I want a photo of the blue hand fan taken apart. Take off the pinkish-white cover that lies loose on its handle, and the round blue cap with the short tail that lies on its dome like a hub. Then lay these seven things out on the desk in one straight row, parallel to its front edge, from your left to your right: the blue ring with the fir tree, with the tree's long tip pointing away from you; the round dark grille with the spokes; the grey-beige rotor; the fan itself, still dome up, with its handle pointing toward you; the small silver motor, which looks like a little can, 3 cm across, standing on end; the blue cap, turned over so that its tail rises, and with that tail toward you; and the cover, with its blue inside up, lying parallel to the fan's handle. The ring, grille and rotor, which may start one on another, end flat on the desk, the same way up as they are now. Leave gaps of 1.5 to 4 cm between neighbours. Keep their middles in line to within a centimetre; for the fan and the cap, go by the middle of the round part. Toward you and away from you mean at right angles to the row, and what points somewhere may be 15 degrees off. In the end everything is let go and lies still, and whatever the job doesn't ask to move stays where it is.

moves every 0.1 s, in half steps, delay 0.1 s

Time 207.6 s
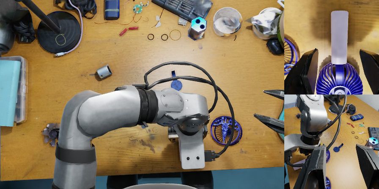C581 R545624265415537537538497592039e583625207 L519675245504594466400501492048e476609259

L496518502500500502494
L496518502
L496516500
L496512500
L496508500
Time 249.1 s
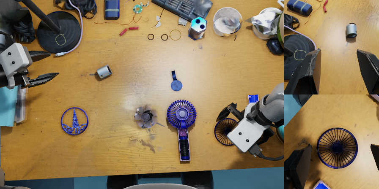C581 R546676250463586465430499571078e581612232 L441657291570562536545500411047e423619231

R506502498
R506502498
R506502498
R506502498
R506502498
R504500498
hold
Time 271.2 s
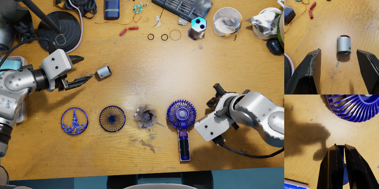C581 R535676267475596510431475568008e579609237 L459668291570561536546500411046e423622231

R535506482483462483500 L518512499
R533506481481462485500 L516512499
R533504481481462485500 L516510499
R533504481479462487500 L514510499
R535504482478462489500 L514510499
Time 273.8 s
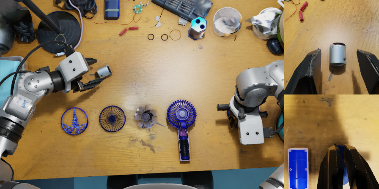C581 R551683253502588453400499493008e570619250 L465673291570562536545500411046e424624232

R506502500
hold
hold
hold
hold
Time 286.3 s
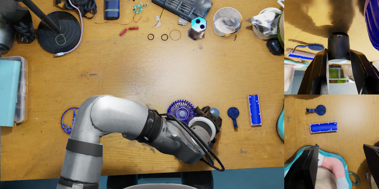C581 R573650274457590501502500600059e578598231 L538679263544579542430502571028e478620259

hold
hold
hold
hold
L500500500500500500515
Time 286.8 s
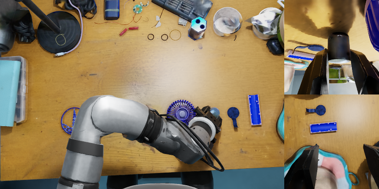C581 R573650274457590501502500600059e578598231 L538679263544579542430501572028e478620259

L500498500500500500515
L500484500500500500510
L500470500
L492446498
L486430495496500500500
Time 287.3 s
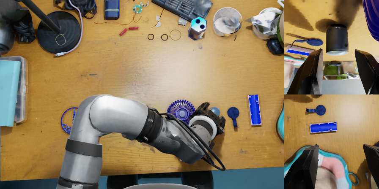C581 R573650274457590501502500600059e578598231 L538674265545578543430501571041e476618260

L462438498490496498500
L442456497484492495500
L434470497484492493500
L434474495484494493500
L432476495484494493500
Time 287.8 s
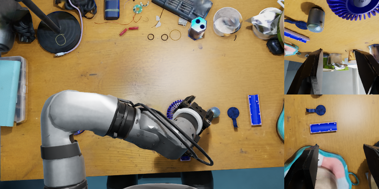C581 R573650274457590501502500600059e578598231 L526664268545579542424508565041e463611260

L428476497482492495500
L454484490488496497500e443498483
L454484492488496497500e445498478
L444480498486494495500
L426474505484490495500
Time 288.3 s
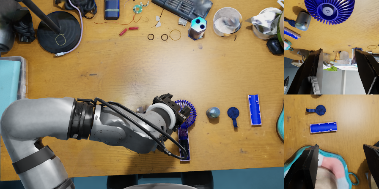C581 R573650274457590501502500600059e578598231 L511659270544581539419517557041e447608255

L456484492488498495500
L456484492488498497500
L446480498486494495500
L428476505482490495500
L454486500486494495500
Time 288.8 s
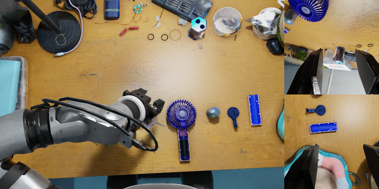C581 R573650274457590501502500600059e578598231 L497655271544583535416524549041e434605245

L454484498486494495500
L444480502486492495500
L428474507482488495500e470504455
L456482500486494495500e483506475
L456480502486494493500
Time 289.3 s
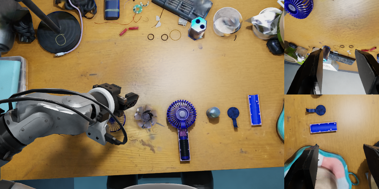C581 R573650274457590501502500600059e578598231 L484651273543585530413530540041e428604235

L446474506486492493500
L428470509484486493500
L454478502488492493500
L456480502488492493500
L456480504488492493500
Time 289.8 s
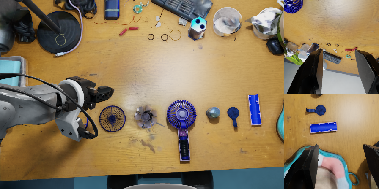C581 R573650274457590501502500600059e578598231 L472647275543586527412535531041e426604231

L450476506488490493500
L458480504490492496500
L466484502492494496500
L472488503492496496500
L478488501494498496500
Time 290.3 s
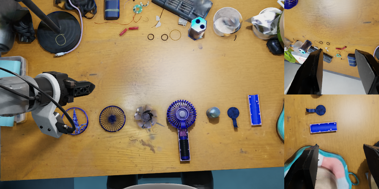C581 R573650274457590501502500600059e578598231 L462644276543587524410538522041e426603231

L484488501496498496500
L490488502
L492488502498498496500
L492488502
L492490502498498496500
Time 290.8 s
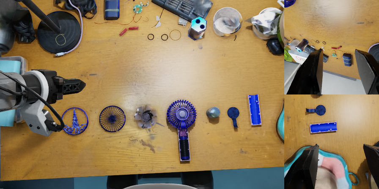C581 R573650274457590501502500600059e578598231 L458643277543587523410540519041e426603231

L492492500
L498492500
L502494498
L502496498
L504496498
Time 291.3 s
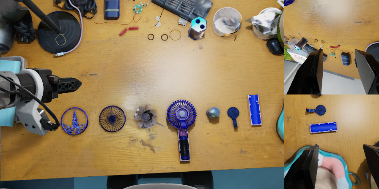C581 R573650274457590501502500600059e578598231 L457642277543587523410540519041e426603231

L504496498
L506496498
L506496498
L504496498
hold
hold
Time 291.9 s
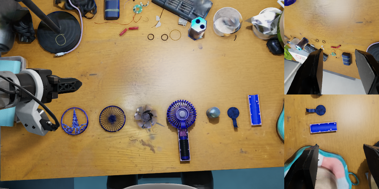C581 R573650274457590501502500600059e578598231 L457642277544587522411541519041e426603231

hold
hold
hold
hold
hold
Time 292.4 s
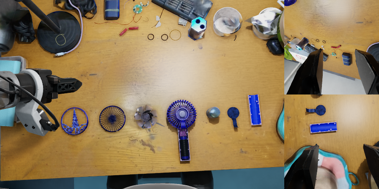C581 R573650274457590501502500600059e578598231 L457642277545587522411541519041e426603231

hold
hold
hold
hold
hold
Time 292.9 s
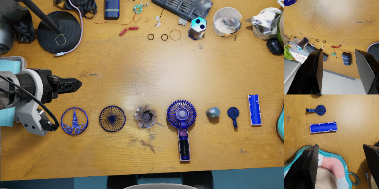C581 R573650274457590501502500600059e578598231 L457642277545587522411541519041e426603231

hold
hold
hold
hold
hold
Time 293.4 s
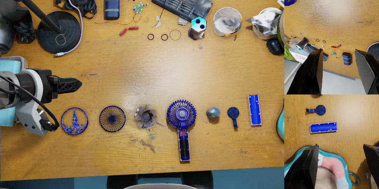C581 R573650274457590501502500600059e578598231 L457642277545587522411541519041e426603231

done
